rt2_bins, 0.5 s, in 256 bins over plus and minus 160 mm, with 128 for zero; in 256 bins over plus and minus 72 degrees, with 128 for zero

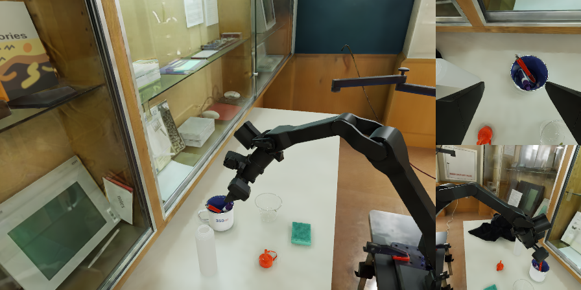R 531 -157 179, 59 12 -80, 7 -99 -10, 86. Camera 306 507 738, 32 -81 -49, -94 -33 -6

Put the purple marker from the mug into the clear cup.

0 130 116 103 130 129 128 0
